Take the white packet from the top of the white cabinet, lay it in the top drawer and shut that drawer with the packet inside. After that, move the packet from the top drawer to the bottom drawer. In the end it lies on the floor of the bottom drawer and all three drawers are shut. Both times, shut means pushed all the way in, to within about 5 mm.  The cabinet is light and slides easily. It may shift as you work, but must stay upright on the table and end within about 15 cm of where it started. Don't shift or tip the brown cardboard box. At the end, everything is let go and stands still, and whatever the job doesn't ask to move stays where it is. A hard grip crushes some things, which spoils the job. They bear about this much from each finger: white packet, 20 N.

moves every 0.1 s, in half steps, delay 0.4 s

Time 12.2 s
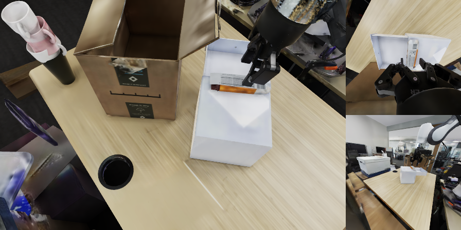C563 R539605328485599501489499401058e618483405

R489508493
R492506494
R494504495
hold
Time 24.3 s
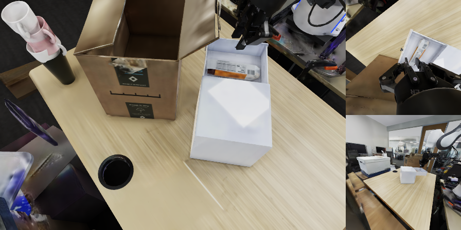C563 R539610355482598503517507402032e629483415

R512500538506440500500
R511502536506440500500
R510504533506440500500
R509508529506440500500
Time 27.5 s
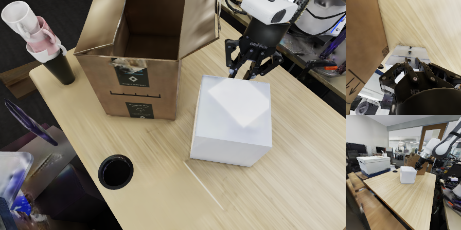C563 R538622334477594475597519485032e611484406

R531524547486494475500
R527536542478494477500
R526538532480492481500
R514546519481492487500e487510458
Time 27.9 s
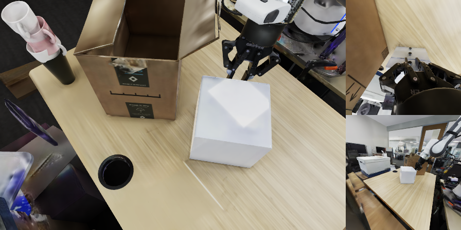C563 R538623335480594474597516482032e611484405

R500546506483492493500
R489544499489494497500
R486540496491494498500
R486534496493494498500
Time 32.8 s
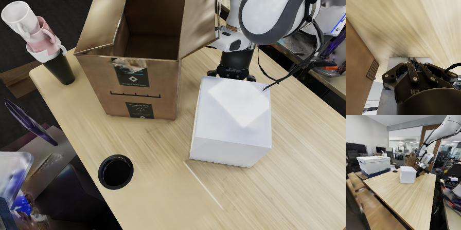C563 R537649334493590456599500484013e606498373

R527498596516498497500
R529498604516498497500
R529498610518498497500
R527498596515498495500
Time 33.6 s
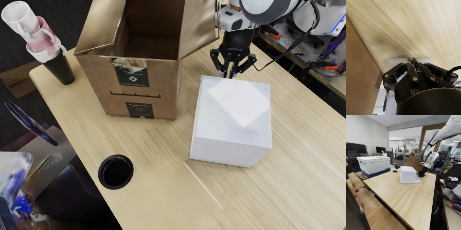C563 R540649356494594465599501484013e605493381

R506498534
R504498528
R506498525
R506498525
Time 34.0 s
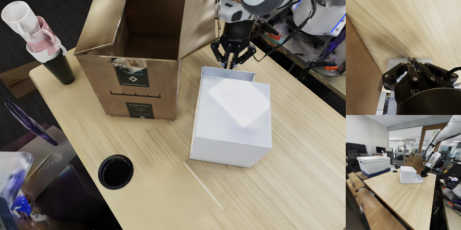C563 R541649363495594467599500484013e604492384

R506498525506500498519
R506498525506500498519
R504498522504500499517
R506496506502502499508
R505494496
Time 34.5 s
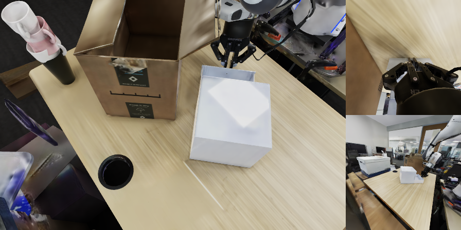C563 R541649364495594467599500484013e604492384

R503494491
R503494489
R503496491
R503498495
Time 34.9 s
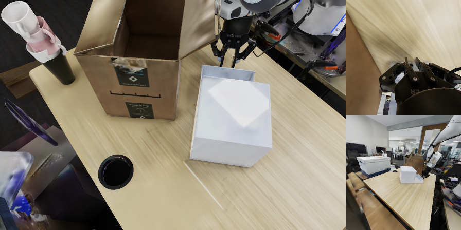C563 R542650368495595470599500485032e604492385

hold
hold
R507462508
R512424513
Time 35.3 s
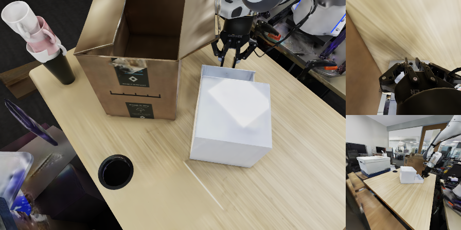C563 R542649367495595470599500484032e604491386

R516388497501500502500
R522366475493502504500e571452754
R517364438491502511500e584464707
R505362413491504519500e593476649
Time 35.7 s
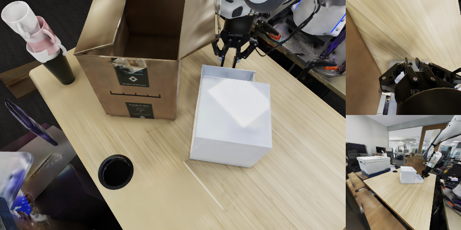C563 R542648368495596473599501485032e605490389

R493364395495504526500e599484591
R490378390500504527500e591490537
R490404399505504524500
R490428411508504519500
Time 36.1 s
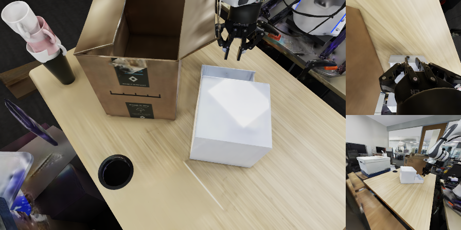C563 R543636365495597475599501486032e609484410

R488464447509506510500
R489492476509504502500
R490514503507504496500
R493522512508504493500
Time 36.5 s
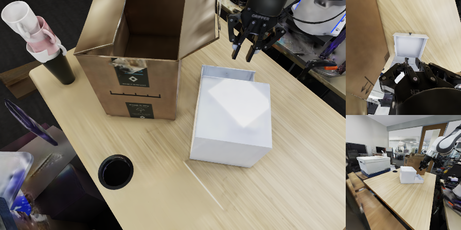C563 R541615347480594472598517486032e622483420

R495524512508502493500
R497524511508502493500
R500522508506502494500
R499518504506502494500
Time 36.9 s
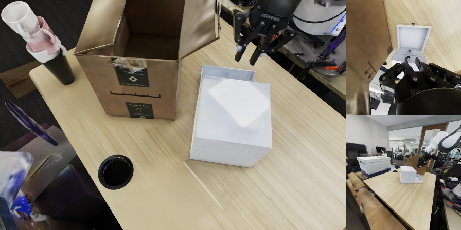C563 R540609340474593472596522485032e626482418

R500512500503500495500
R499504498
hold
hold
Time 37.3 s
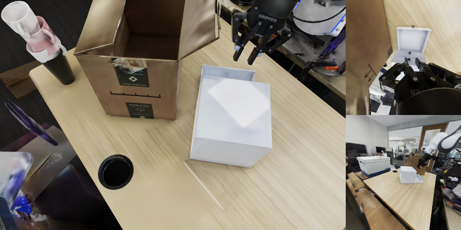C563 R540611342475593474596521484032e625482417

hold
hold
hold
hold
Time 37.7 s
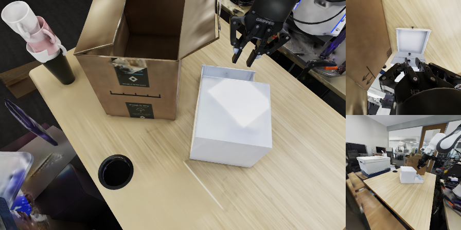C563 R540612342477594476597520484032e624482416

R504498499
R504498499
R504498499
hold
hold
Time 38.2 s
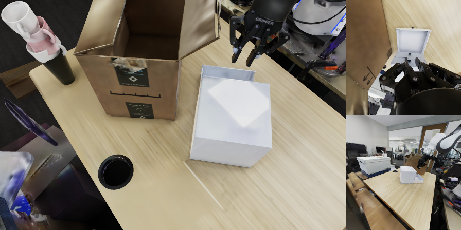C563 R540612342477594476597520484032e624482416

hold
hold
hold
hold
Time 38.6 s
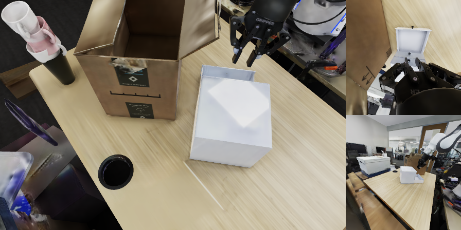C563 R540612342477594475597520485032e623482416

hold
R493524485
R484548469
R475566453
R469568453
R466562456
R467544466
R472528475
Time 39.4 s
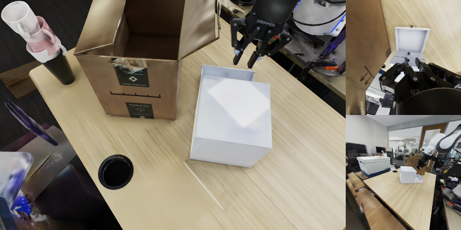C563 R541614340478594475597519484032e622483414

R476516482
R479510486
R481508487
R483508486
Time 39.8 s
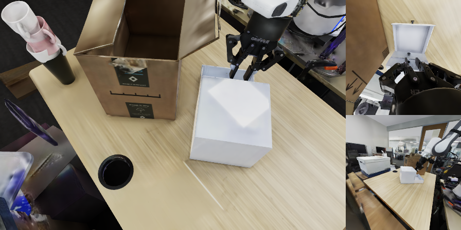C563 R539621336478594475597518485032e615483407

R486510490501500502480
R489508493501500502480
R494506495501500502483
R498502499500500500493
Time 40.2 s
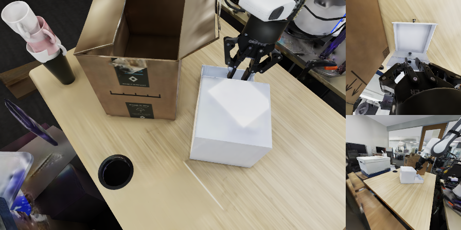C563 R538621335478594475597519485032e613484405

hold
hold
hold
hold
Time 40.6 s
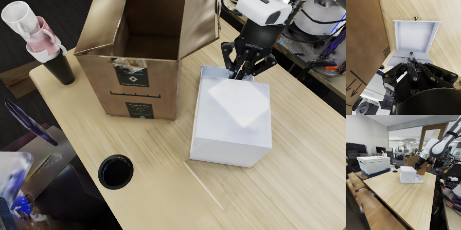C563 R536622334477594475597520485013e612484403

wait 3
R509500522502500499500
R518500545504500499500
R523500577510502499500
R528500604514502498500
R532500618516504497500
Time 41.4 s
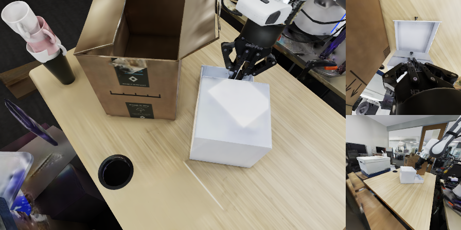C563 R536622334477594475597520485013e612484403

R534500626517506495500
R536498627517506495500
R537498621517506495500
R530498614516506497500
R522498608514506498500
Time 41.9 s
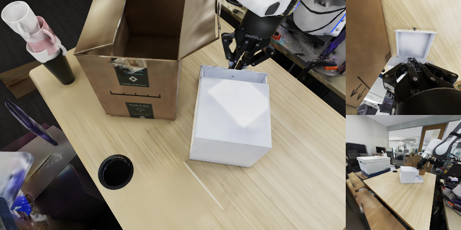C563 R537622342477595478597521486013e614484407

R520498580510504499500
R517498557508504498500
R515498537506502498500
R513498529
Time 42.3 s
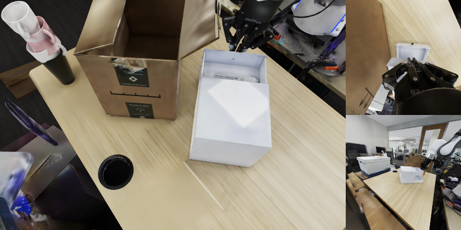C563 R539622358478596485597520486013e621483413

R514498527
R514498527
R513498523504502499519
R511498515502502499519
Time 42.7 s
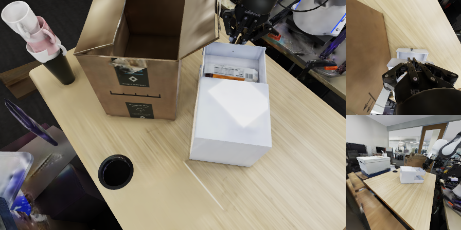C563 R540622363478597487597520485013e624482416

R510498505500502500517
R503496497499500502508
R498496494
R496496493
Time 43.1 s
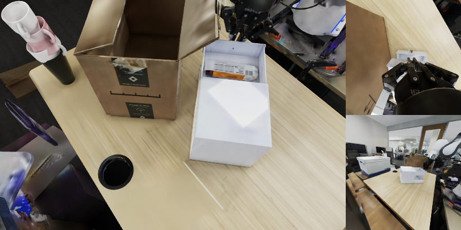C563 R540622365479597489597520485015e625482416

R496498493
R496500493
R496500495
R496500495
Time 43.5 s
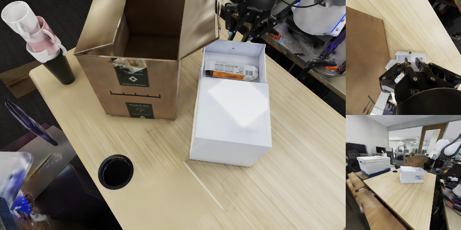C563 R542622367479597490597519485032e627482418

R496500495
R507458502500502500500
R516418512
R520406511498520499500
R521406506495534497500
R518430499495546497518
R514454492494552495518
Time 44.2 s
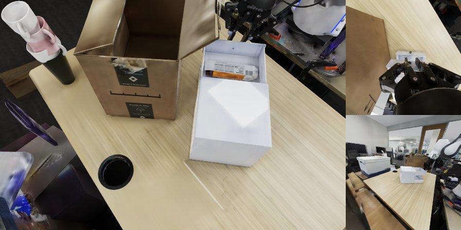C563 R542622367479597489597520485032e627482418

R506476486494556494515
R501490481493556492506
R496500478493556490500
R492506475492556488500
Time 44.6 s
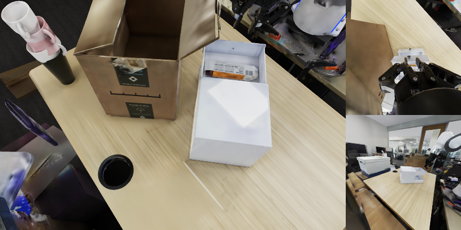C563 R544609367477597491593520470040e642485426

R491512471494558487500
R490516467494558487500
R490516466494558487500
R489518464494556487500
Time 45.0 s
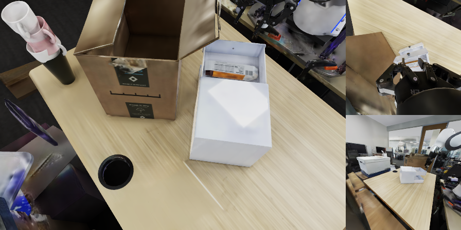C563 R544606364475596493581517445050e645486424

R489516464492556486500
R489516464492556486500
R489516464492558486500
R491516463492558486500
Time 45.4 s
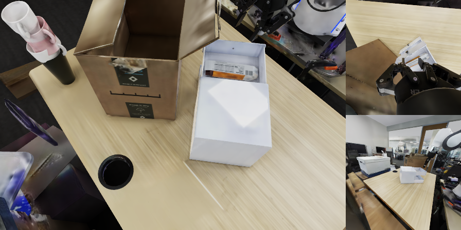C563 R543607361475597496565514426050e644485419

R491518463492558486500
R492518461492556486500
R495514470494540487500
R496514472496538487500
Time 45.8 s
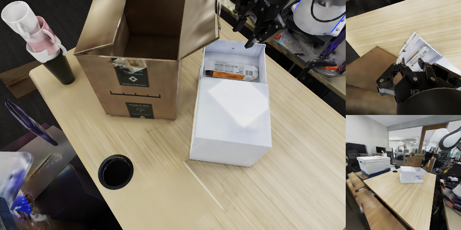C563 R541608356476597499539509408050e639484413

R496512474496536487500
R497512476497536489500
R496512474495536489500
R497514476495534489500
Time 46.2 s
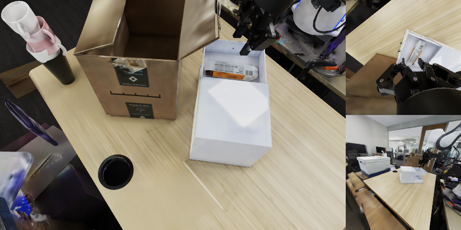C563 R540609352478598500518504402050e635484409

R497514476497536489500
R498512480497528489500
R498510486499518490500
R500508492500508492500
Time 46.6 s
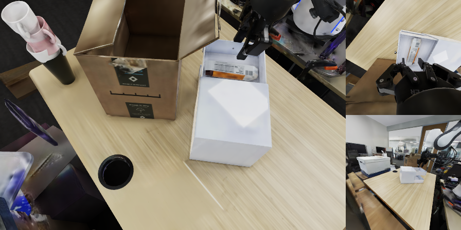C563 R539610349480598501498501400050e632483407

R501508496502504491500
R503508495502502491500
R503506495502502491500
R501506496500502494500
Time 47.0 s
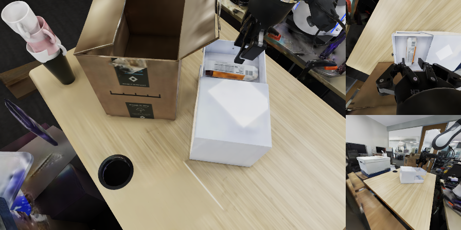C563 R538611347482598501486499401050e630483405

R501504496
R501504498
R503502497
hold
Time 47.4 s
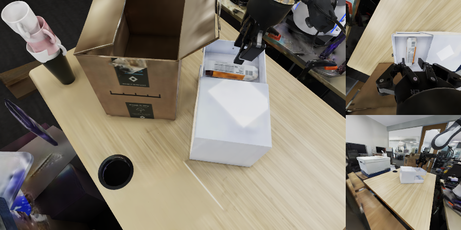C563 R538611347483599502485500401050e629483405

hold
hold
hold
hold
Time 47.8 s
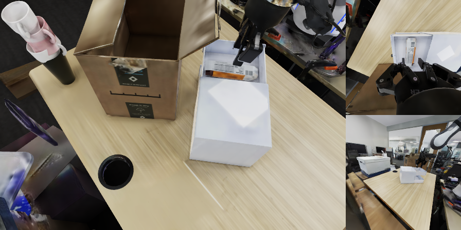C563 R538612346485599502484500401050e627483404

hold
hold
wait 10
R500530500
R495560497
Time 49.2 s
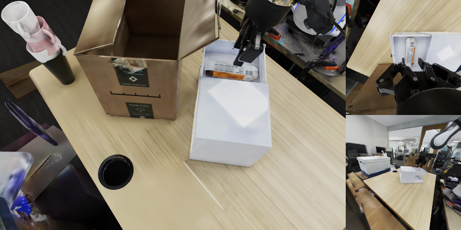C563 R538611346485599502484500401050e627483404

R491588492
R486578488
R487570485
R488558483
R488538483
R490526482
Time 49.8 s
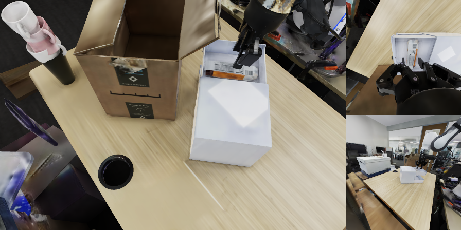C563 R539617347485599503485501401050e624484403

R490516482
R491512484
R489510485
R489510485
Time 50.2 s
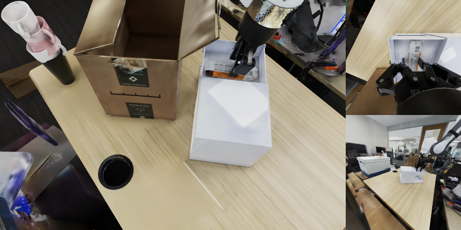C563 R538624347486599504485501401050e616484402

R492510486498502501484
R493508490498500501484
R493504492498500501487
R497502497
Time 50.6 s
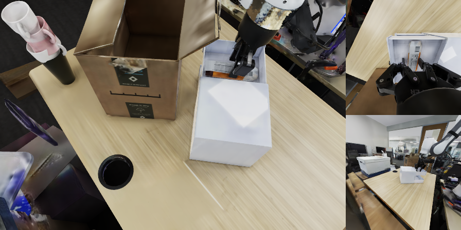C563 R538624347485599503485501401050e615484402

hold
hold
hold
hold
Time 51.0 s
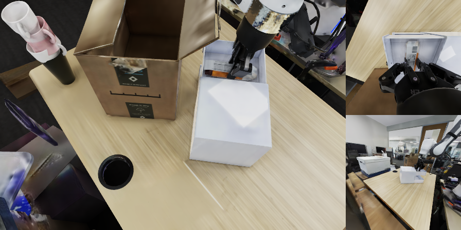C563 R537626345485599502484500401034e612485401

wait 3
R502456501
R502414501
R505380517
R510358533
R517388562
R526426584498496501500
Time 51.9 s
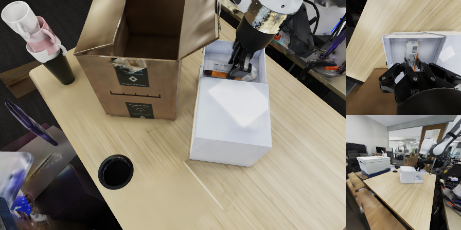C563 R537625345485599501484499401034e614485402

R533462595
R538486604497496497500
R540492603495496497500
R538492597495496497500
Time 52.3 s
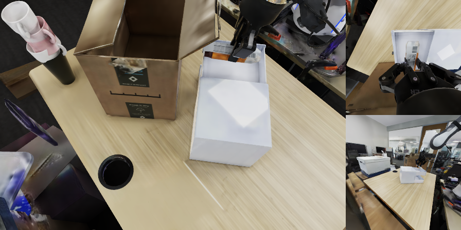C563 R535610349484599502483499401034e627483405

R534510586493494498500
R532528572494494500500
R530540556492494500500
R523546533492496500500
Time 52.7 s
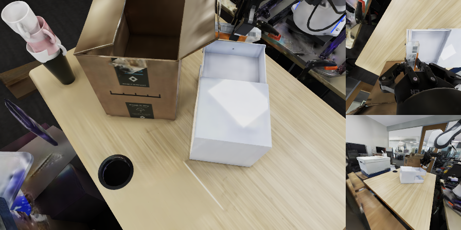C563 R537609363484599502484500401034e637484409

R517544514492496500500
R510540499494496500500
R506536494494498500500
R505532490495498497500
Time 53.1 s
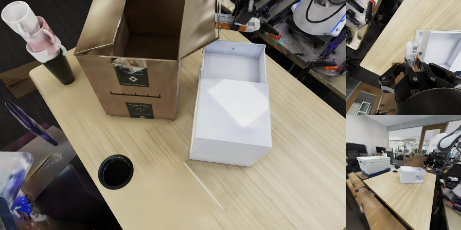C563 R540612374485599502485500401034e641484411

R503526491
R503522491
R502520493
R502520493
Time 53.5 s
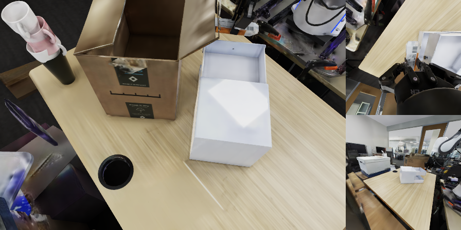C563 R541619377484599501485498401034e637484411

R501518496
R501512498
R500506500
hold
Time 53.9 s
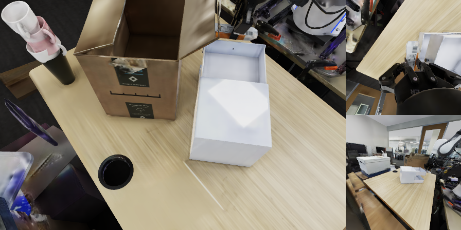C563 R542623376485599500486498401034e633483410

hold
hold
hold
R492498475496500501500
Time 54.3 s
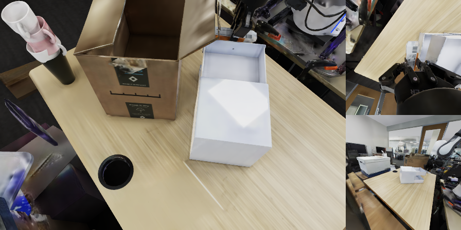C563 R542625376485599500486497401034e630483409

R483498451494498502500
R479498423492498500500
R479500402489500499500
R480502400489502499500
R481504391487502498500
R483504388487502498500
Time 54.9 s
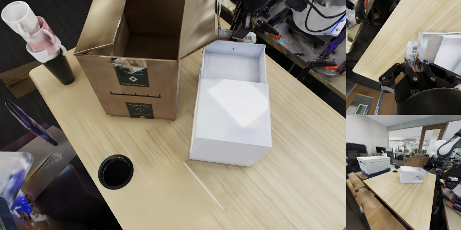C563 R541624373484599498487496401034e629483408

R484504392487504498500
R485504390489504497500
R489504388491502498500
R493504400
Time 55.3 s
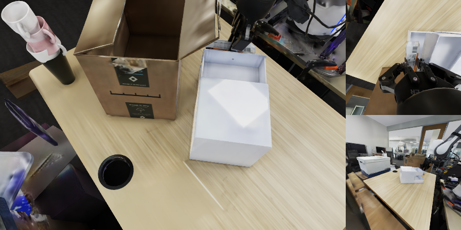C563 R538624361482598494488492401034e624483406

R497504413
R495504443
R496504466
R494502481
